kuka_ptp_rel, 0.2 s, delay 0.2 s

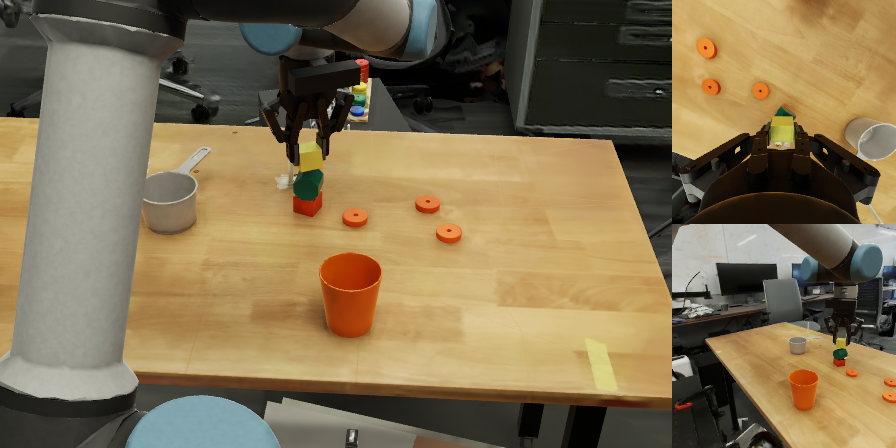R joints -190 -59 89 -120 -90 142, 674 22 101, 0 0 -100, -48 88 0, 32. Camera -432 -143 757, 81 9 -58, 11 -99 0

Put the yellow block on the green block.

PTP_REL {A1 0.02, A2 0.02, A3 -0.06, A4 0.08, A5 -0.04, A6 0.02}
GRIP(5.4)
